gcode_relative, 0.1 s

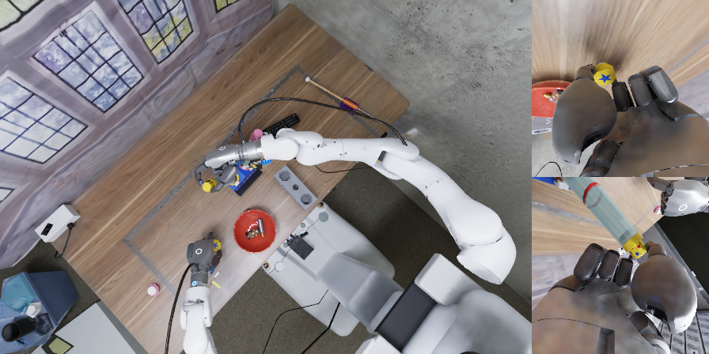R 608 114 265, -18 76 -62, -98 -14 11, 28, tips -47 -143 235, -46 -183 236, -17 -140 135, 2 -140 134, 18 -144 125. L 482 266 58, 0 0 -100, 95 -32 0, 40, tips -63 140 229, -62 192 229, -28 144 137, -6 147 132, 11 152 128. Camera 395 82 1123, 11 -13 -98, -74 -68 0

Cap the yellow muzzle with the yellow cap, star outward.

T1 G91 G1 X0.0 Y0.0 Z0.0 A0.0 B0.0 C0.0 S53.9
T2 G91 G1 X0.0 Y0.0 Z0.0 A0.0 B0.0 C0.0 S0.0
